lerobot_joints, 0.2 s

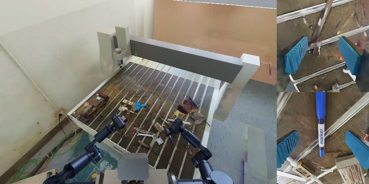R joints 145 -79 37 74 45 -99 32, 479 -322 57, 11 2 -99, -23 97 0, 66. L joints -134 -106 139 -71 -13 102 -95, 539 165 127, 25 0 -97, 66 -73 17, 43. Camera -72 -34 1257, 69 1 -72, -1 -100 -3
{"right_j1.pos": 145.3, "right_j2.pos": -79.0, "right_j3.pos": 37.0, "right_j4.pos": 74.3, "right_j5.pos": 44.7, "right_j6.pos": -98.6, "right_j7.pos": 32.3, "right_grip.pos": 71, "left_j1.pos": -134.1, "left_j2.pos": -105.6, "left_j3.pos": 138.6, "left_j4.pos": -71.0, "left_j5.pos": -12.8, "left_j6.pos": 101.7, "left_j7.pos": -94.8, "left_grip.pos": 46}

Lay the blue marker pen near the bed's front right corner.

{"right_j1.pos": 144.9, "right_j2.pos": -78.9, "right_j3.pos": 36.6, "right_j4.pos": 73.6, "right_j5.pos": 44.6, "right_j6.pos": -97.5, "right_j7.pos": 31.5, "right_grip.pos": 34, "left_j1.pos": -134.1, "left_j2.pos": -105.6, "left_j3.pos": 138.6, "left_j4.pos": -71.0, "left_j5.pos": -12.8, "left_j6.pos": 101.7, "left_j7.pos": -94.8, "left_grip.pos": 46}
